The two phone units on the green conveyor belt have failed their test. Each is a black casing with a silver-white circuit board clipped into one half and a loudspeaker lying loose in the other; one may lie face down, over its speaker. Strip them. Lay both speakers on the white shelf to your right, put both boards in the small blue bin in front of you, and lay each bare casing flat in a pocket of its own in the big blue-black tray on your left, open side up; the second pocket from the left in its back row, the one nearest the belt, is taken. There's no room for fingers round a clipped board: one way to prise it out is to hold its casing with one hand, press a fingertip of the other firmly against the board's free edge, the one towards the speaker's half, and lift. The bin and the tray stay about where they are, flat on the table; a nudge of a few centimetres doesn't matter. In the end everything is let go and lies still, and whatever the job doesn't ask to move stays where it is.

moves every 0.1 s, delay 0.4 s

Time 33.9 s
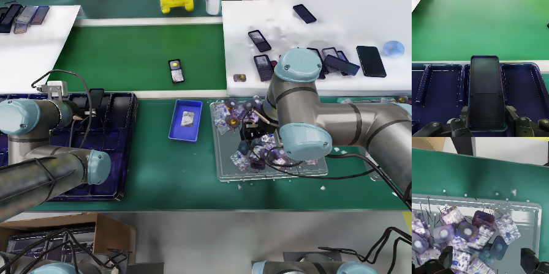C563 R543658324500600500400500494087 L399667359499582557600500501051

hold
hold
hold
hold
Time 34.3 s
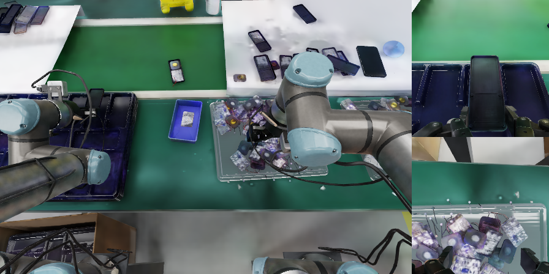C563 R546658322500600500400500499087 L399667359499582557600500501051

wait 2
L497508497498500500490
L495516495495501500490
L494522494495501500490
L494525494495501500490
L496524496497500500490
L497522498
L498517498
L499512498
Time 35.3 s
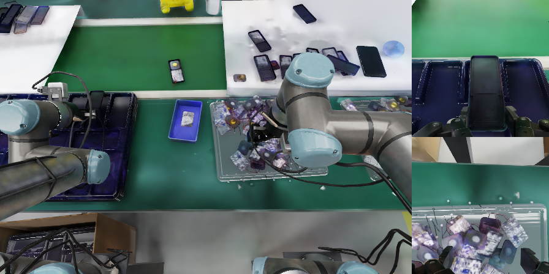C563 R546658322500600500400500499087 L398670358500584555600500501051

L499507499499500500514
L499504499499500500510
L500502499499500500510
L500501499499500500510
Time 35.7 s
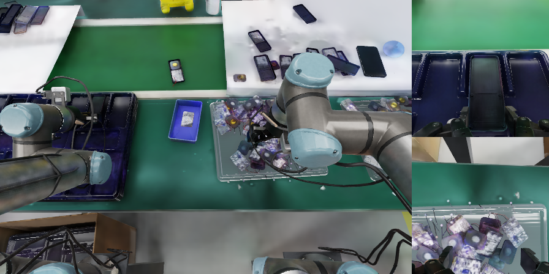C563 R546658322500600500400500499087 L398674358500584554600500501051

L500488498499500500507
L500476497
L506457501500501500526
L512443506500502501526
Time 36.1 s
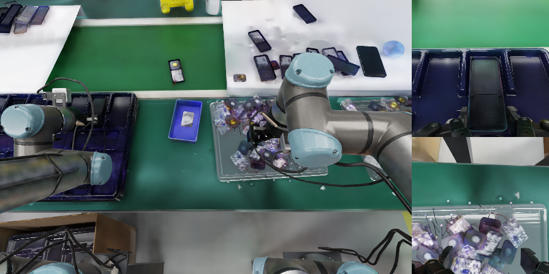C563 R546658322500600500400500499087 L398675357500585553600500501062

L525450521496513504526
L537460535493523507526
L550475551489532509513
L560487564487538510500
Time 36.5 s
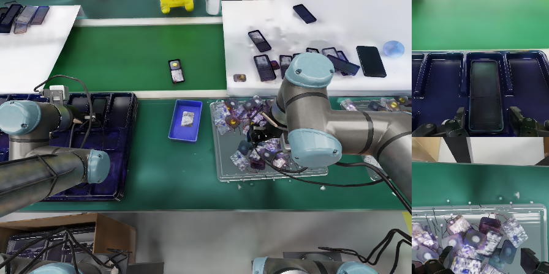C563 R546658322500600500400500499087 L398669357500585552600500500061

L567496572486541511500
L571502577485543512500
L573504580485544512500
L574506581485544512500
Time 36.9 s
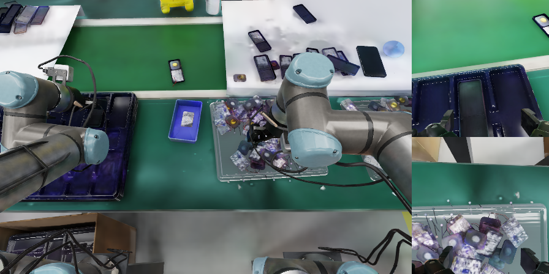C563 R546658322500600500400500499087 L407660366504589546598505481087

L574506581485544512500
L574506581484544512500
L574506581484544513500
L574506581484544513500
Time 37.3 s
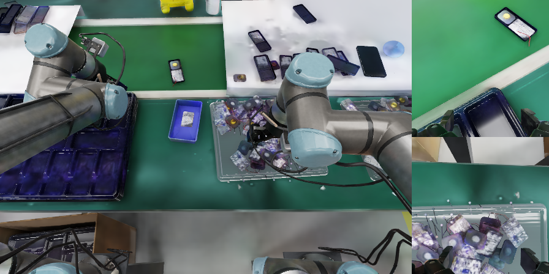C563 R546658322500600500400500499087 L424661385509594532584510447087

L568509575485544513500
L563511570485544512500
L551523556488534509500
L541535545492524506500
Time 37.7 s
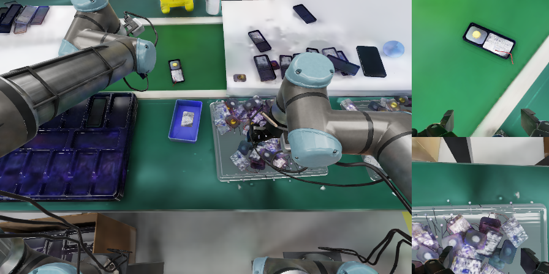C563 R546658322500600500400500499087 L441662406508598515558508419087

L528538529495514504500
L517537517498507502500
L510527509499504501500
L505518504
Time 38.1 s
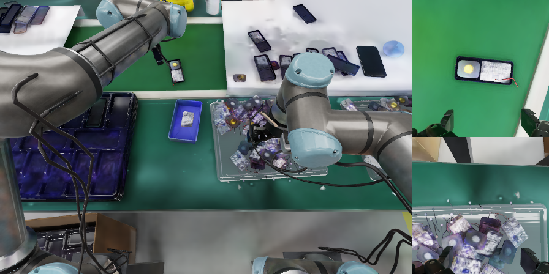C563 R546658322500600500400500499087 L455666422502600502528501404087

L503510503
L502505502
L502502501
hold
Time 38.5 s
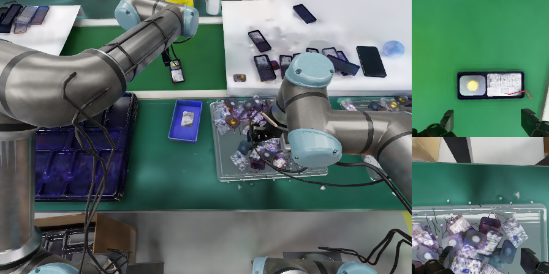C563 R546658322500600500400500499087 L459674426500600500522500402087

hold
hold
hold
hold
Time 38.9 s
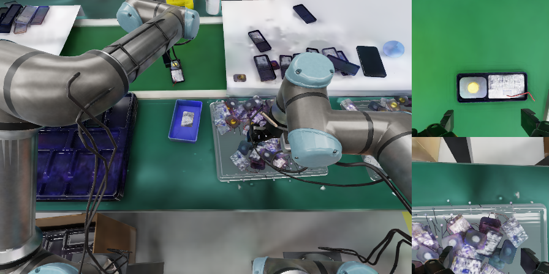C563 R546658322500600500400500499087 L459675426500600500521500402087

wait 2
L503504504500499500460
L506509508500499500460
L509513512500499500460
L512516514
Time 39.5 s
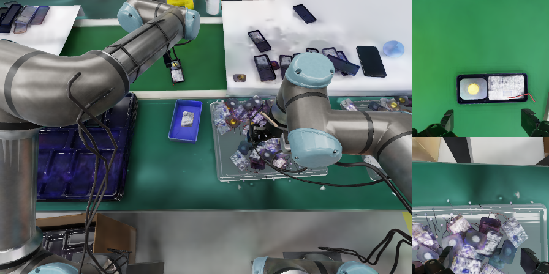C563 R546658322500600500400500499087 L460675426500600500521500402087

L512517514500499500460
L512517513500499500470
L510520511500499500483
L509522510500499500483
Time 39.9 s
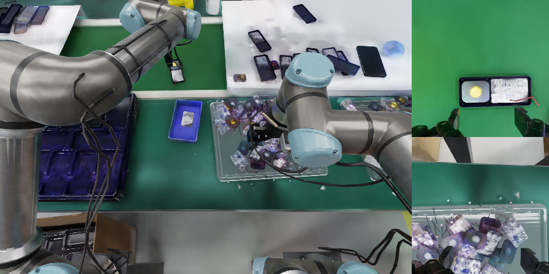C563 R546658322500600500400500499087 L461677428500600500522500402059

L506523507500500500495
L504522505
L503517503
L501511502
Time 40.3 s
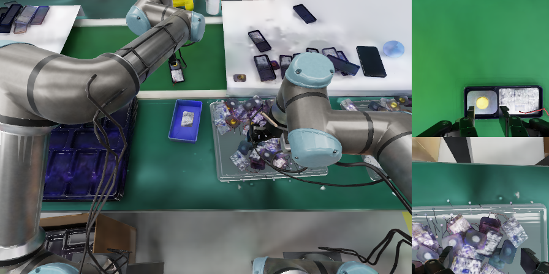C563 R546658322500600500400500499087 L464681431500600500523500403030

L501507501500500500470
L500503500500500500470
L500502500500500500470
hold
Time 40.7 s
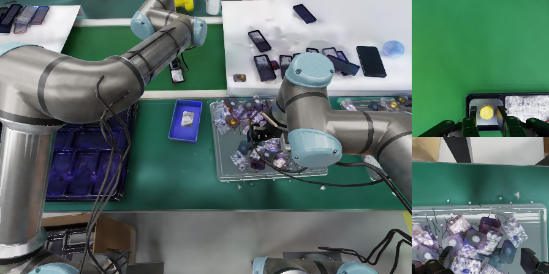C563 R546658322500600500400500499087 L465686433500600500523500403030

L500502499499500500482
L500502499499500500482
L500502499499500500482
hold
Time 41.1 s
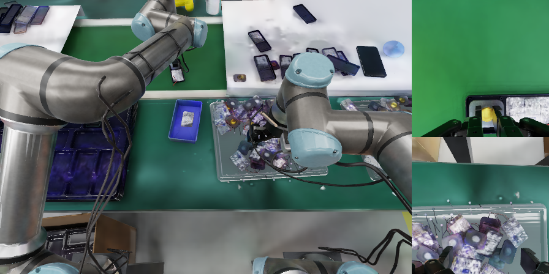C563 R546658322500600500400500499087 L465687433500600500522500403017

hold
hold
hold
hold
hold
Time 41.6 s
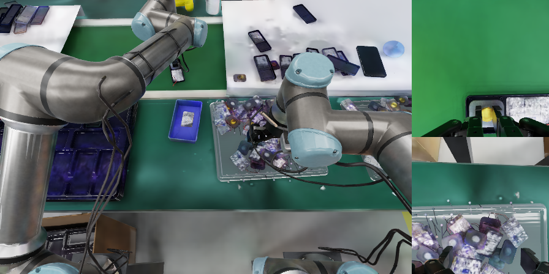C563 R546658322500600500400500499087 L465687433500600500522500403017

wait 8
L500490499
L500478499
L500455499
L501433500
L511424498501505500490
L521424495501510500490
L539439491501526500490
L554454488500540500490
L569470485500551500490
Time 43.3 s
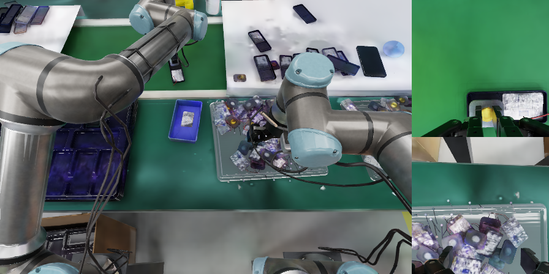C563 R546658322500600500400500499087 L465677433500600499522499403017

L579481482500559500490
L586489480500562500490
L589496479500564500490
L591498479500565500490
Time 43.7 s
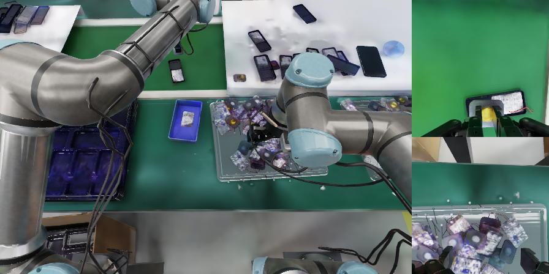C563 R546658322500600500400500499087 L475663431500600499499499400017

L591499479500565500490
L588500480500565500490
L585500480500564500490
L574506482500555500490
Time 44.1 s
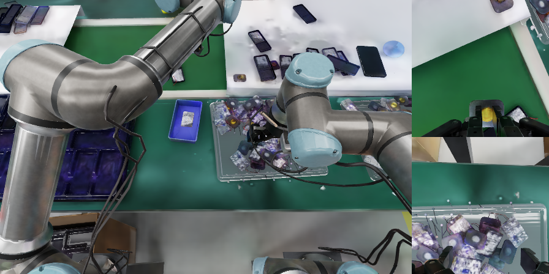C563 R546658322500600500400500499087 L496661426500600500449500414017

L565512484500545500490
L545517489500531500490
L529521493500519500490
L516517496500510500490
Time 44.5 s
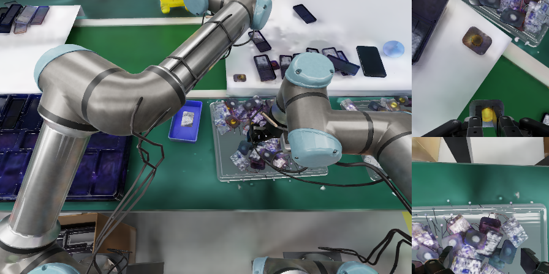C563 R546658322500600500400500499087 L517661422500600500412500452017

L508511498500505500490
L503507499
L501504499
L500502500
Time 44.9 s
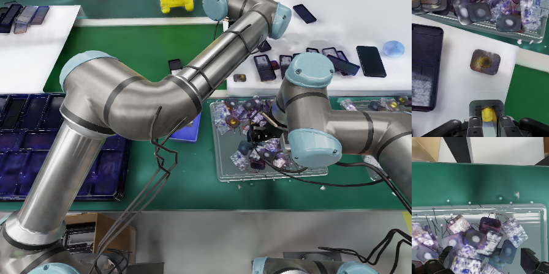C563 R546658322500600500400500499087 L528665419500600500403500476017

hold
hold
hold
hold
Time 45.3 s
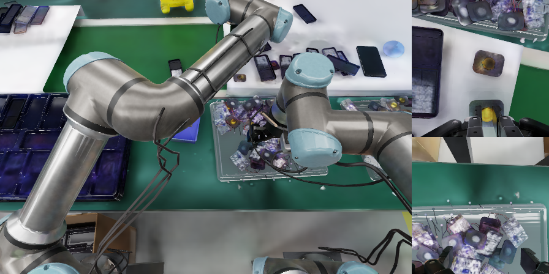C563 R546658322500600500400500499087 L529667419500600500403500477017

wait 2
L502506499
L503513497
L505517496
L505521495
L504516496
L503511497
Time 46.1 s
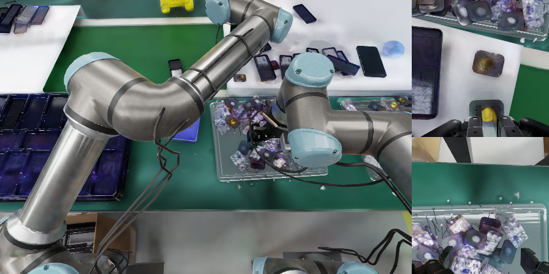C563 R546658322500600500400500499087 L529667419500600500403500478017

L502507498500500500514
L501504499500500500514
L501502499500500500514
L500500500500500500514
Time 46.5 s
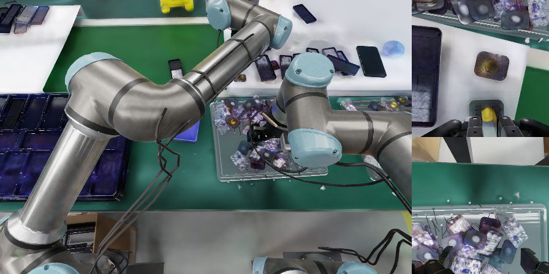C563 R546658322500600500400500499087 L530672418500600500403500478017

L500487500500500500509
L500475500
L485466505500500500538
L471459510500500500538
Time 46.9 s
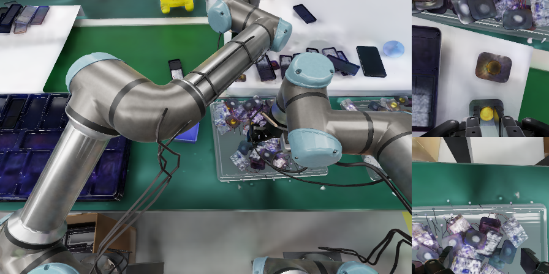C563 R546658322500600500400500499087 L530673418500600500403500478031

L449465517500500499538
L431474523500500499538
L417485527500500499525
L408493529500500500511
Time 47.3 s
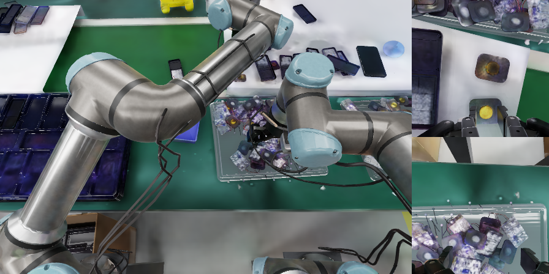C563 R546658322500600500400500499087 L529669418499600499403499478031

L402497531
L399499531
L398500532
L397501532
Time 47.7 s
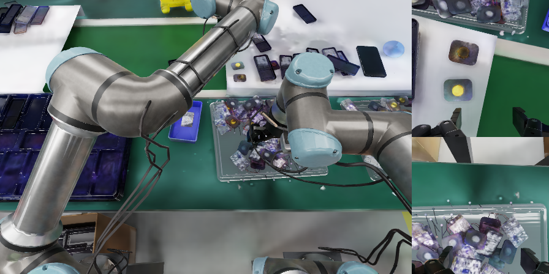C563 R546658322500600500400500499087 L512664424500600499403499478069

L405505530
L412509527
L431522521
L447535516
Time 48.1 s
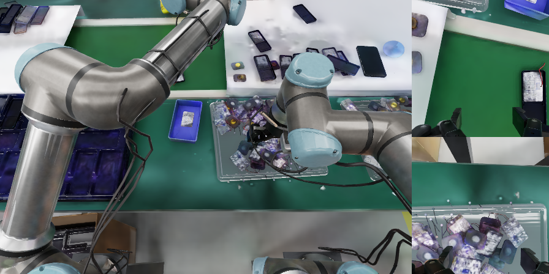C563 R546658322500600500400500499087 L488665431499600499403499478069

L466538510
L479536506
L488526503
L493516502
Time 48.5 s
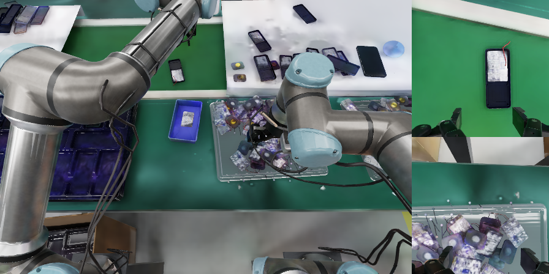C563 R546658322500600500400500499087 L469668437500600499403499478069

L496508501
L497504501
L498501501
hold
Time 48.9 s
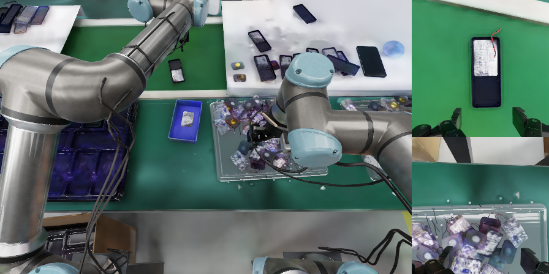C563 R546658322500600500400500499087 L464676438500600499403499478069

hold
hold
hold
hold
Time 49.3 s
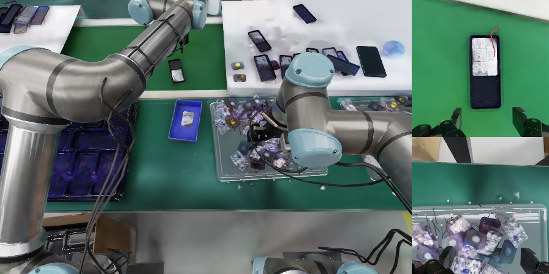C563 R546658322500600500400500499087 L464677438500600499403499478069

hold
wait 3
L501510496
L503520493
L503527492
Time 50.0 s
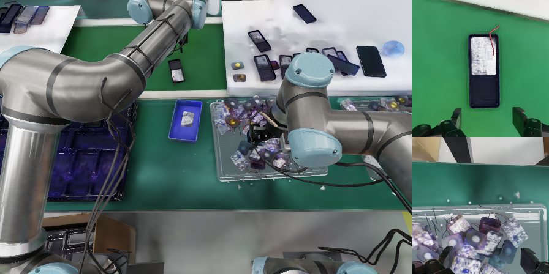C563 R546658322500600500400500499087 L463677438500600499403499478069

L503530492
L503527494
L502525496
L502519498
L501514498
L501509499500499500460
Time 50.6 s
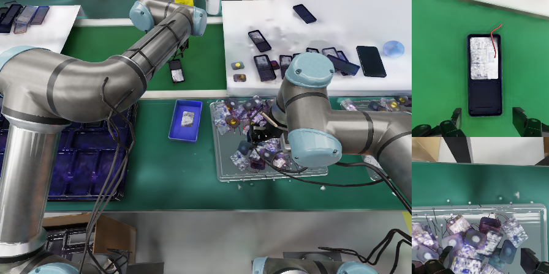C563 R546658322500600500400500499087 L464684437500600499403499478069

L501505499500499500460
L501503499500500500460
L501502499
L501502499500500500460
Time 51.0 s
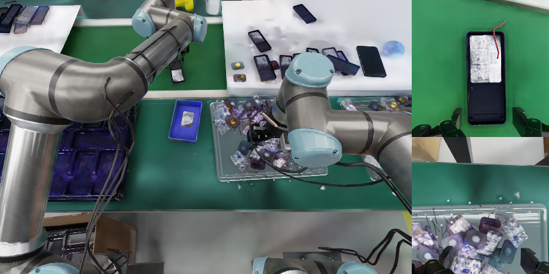C563 R546658322500600500400500499087 L464687436500600500403500478069

L501501499500500500460
L501501499500500500460
L501501499500500500460
hold
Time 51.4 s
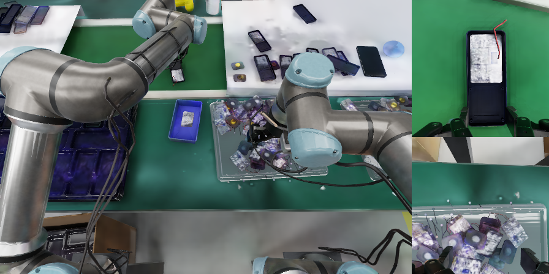C563 R546658322500600500400500499087 L464688436500600500403500477052

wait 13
L500489499
L500476499
L500454496
L501433495
L500432476500493499490
L499439457500485499490
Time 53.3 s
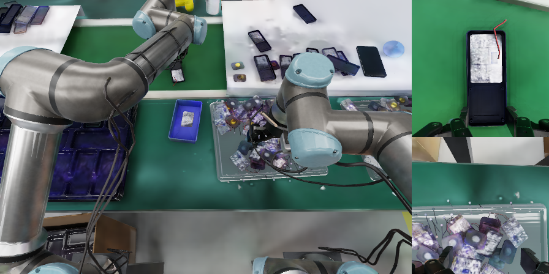C563 R546658322500600500400500499087 L464688436499600500403499477052

L497457433500476499490
L495474413500470500490
L494486401501465500490
L494493393501463500490
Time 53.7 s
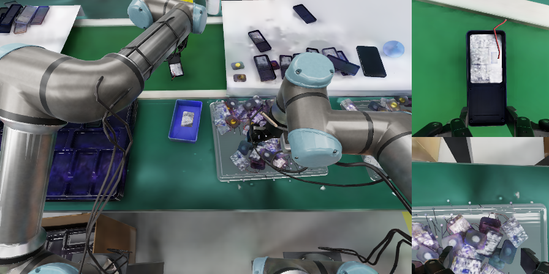C563 R546658322500600500400500499087 L464674433500600499403499474052

L493497389501462500490
L493499387501462500490
L492500386500462500490
L492501386500462500490
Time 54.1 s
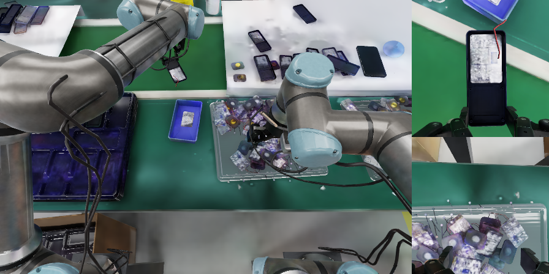C563 R546658322500600500400500499087 L463668412500600499413499450052

L492501387500462500490
L493501387500461500490
L493502387501461500490
L493502387501461500490
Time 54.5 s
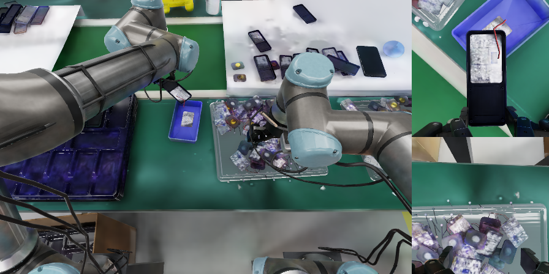C563 R546658322500600500400500499087 L462668385500600499433499426052

L492502388501461500490
L492503388501462500490
L493514402500466499490
L494526416500471499490
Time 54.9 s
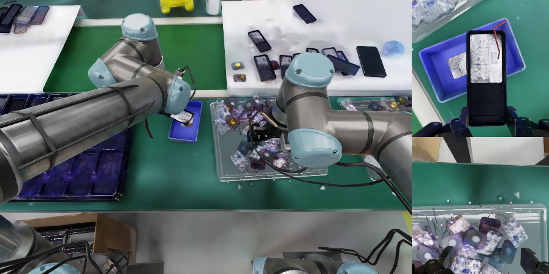C563 R546658322500600500400500499087 L461669358500600499461499408052

L495537442500480499490
L497544463500488500490
L498542480500494500490
L499539490500497500490
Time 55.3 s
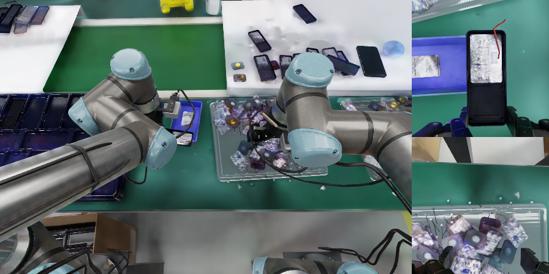C563 R546658322500600500400500499087 L459671332500600500490500400052

L500531495
L500525498
L500517499
L500510500
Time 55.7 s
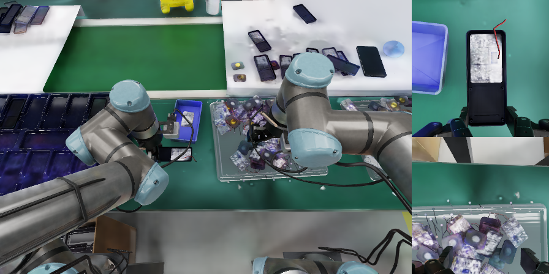C563 R546658322500600500400500499087 L459681324500600500500500400052

L500505500
L500502500
hold
hold
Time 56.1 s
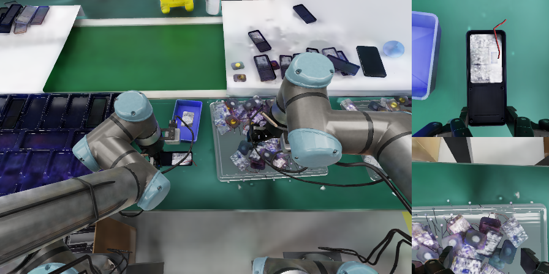C563 R546658322500600500400500499087 L459687323500600500501500400052

hold
L500501500
L500502500
L500503500
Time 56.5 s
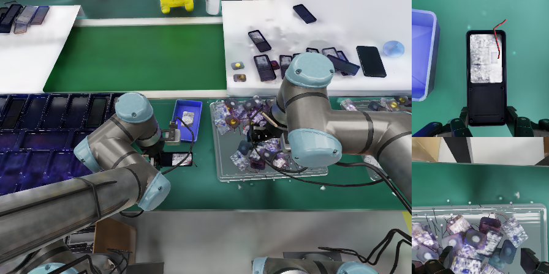C563 R546658322500600500400500499087 L459687323500600500501500400052

L500504500
L500504500
L500504500
L500504500
L500504500
L500500500
hold
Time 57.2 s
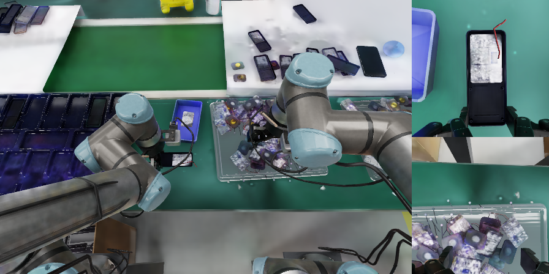C563 R546658322500600500400500499087 L459688323500600500501500400052

hold
L500498499
L500497499
L500496500
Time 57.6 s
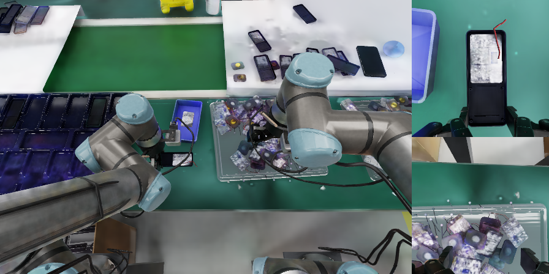C563 R546658322500600500400500499087 L459688323500600500501500400052

L501495501
L501495501
L502496502
L501497501
L501498501
L501498501
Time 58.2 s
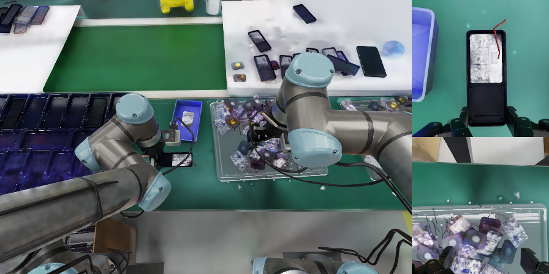C563 R546658322500600500400500499087 L459688323500600499501499400052

L501498501
hold
hold
hold
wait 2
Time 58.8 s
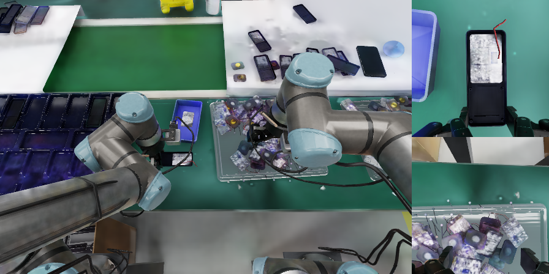C563 R546658322500600500400500499087 L459687323500600500501500400052

R489501500 L500501500500500500514
R478502501 L500501500500500500514
R455503501 L500501500500500498514
R436505503 L500500500500500496514
R419506503 L501501499500500485512
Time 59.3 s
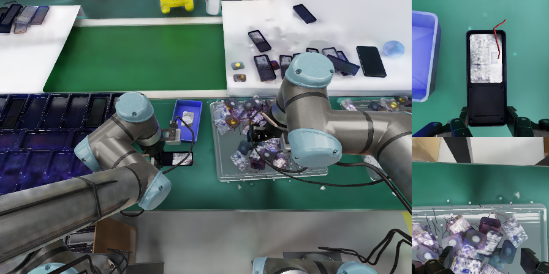C563 R546658322500600500400500499087 L459687323500600500501500400052

R408507503 L501502499500500475500
R401508503 L502501499500500464500
R398508503 L502500499500500456500
R396509503 L502499499500500455500
